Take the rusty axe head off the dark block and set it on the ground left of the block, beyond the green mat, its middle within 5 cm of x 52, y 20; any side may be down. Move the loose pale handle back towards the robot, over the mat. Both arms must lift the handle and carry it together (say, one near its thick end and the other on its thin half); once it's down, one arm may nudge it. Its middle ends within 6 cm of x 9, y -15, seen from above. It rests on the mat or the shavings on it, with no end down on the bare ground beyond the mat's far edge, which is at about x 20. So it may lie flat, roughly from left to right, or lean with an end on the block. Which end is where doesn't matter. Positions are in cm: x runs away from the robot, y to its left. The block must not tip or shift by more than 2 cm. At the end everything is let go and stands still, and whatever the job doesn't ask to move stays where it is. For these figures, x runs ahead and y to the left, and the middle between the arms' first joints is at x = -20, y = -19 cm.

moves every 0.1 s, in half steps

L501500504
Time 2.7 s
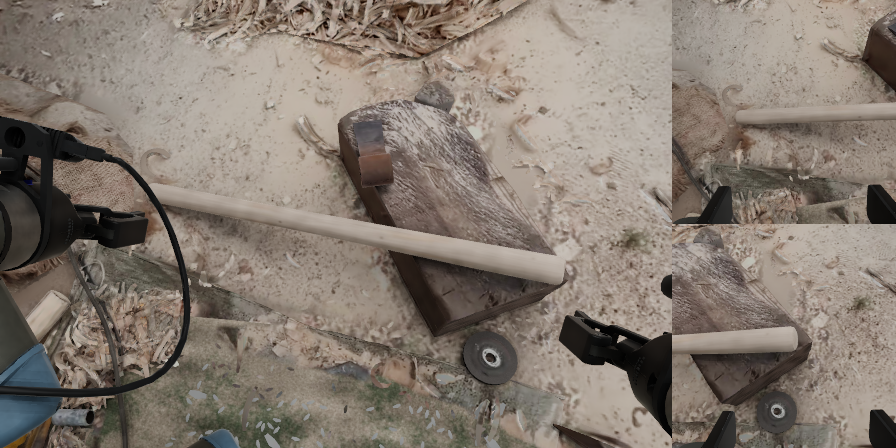C567 R574647278512586550597501475087 L431649314509587548597503476088

L508498517495498497500
L517496535490496492500
L528496557485492487500
L541504574480490486500
L558512593476488487500
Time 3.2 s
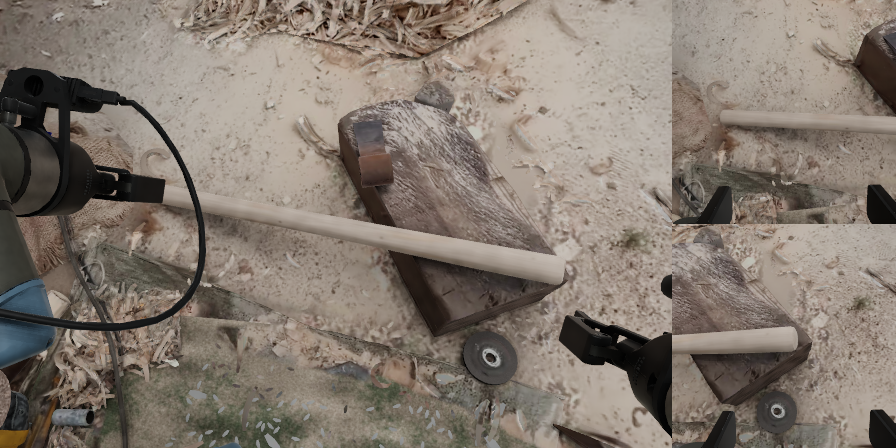C567 R574647278512586550597501475087 L437649325513591539598493481088

L577524607473488490500
L601540618469486493500
L624560620468486495500
L648578618469484499500
L666594606470484505500
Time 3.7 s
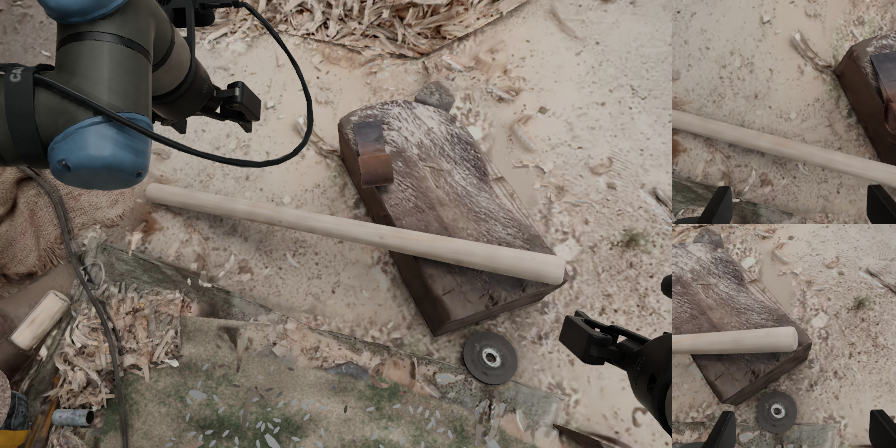C567 R574647278512586550597501475087 L463661351514597518599487495088

L682606590473484509500
L688616570476486512500
L683618548481488513500
L668614529485490514500
L643600515488492511500
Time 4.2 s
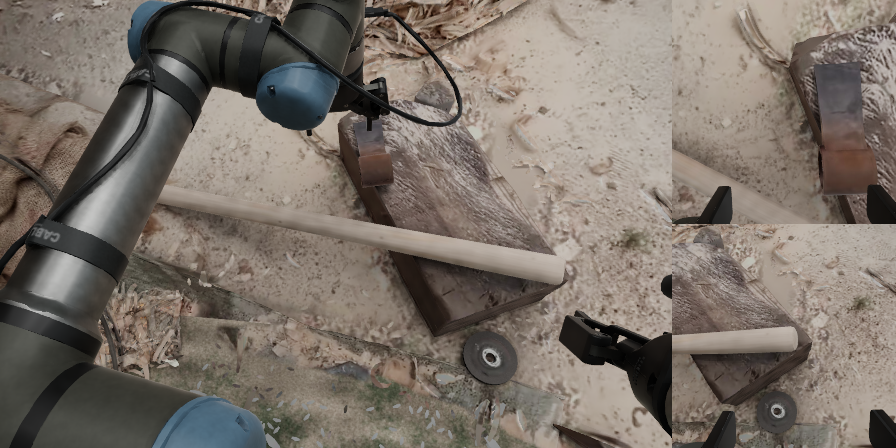C567 R574647278512586550597501475087 L504687364503600503600496507088

L610580504492494510500
L568550502496496507500
L529522499
L508504500
hold
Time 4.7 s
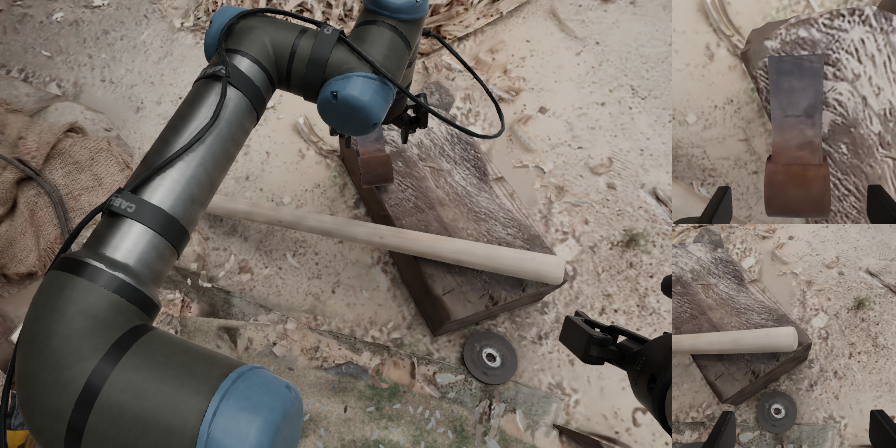C567 R574647278512586550597501475087 L515695364499600500600501509088

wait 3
L500514500
L500526500
L500528498
L500528498
L500530498
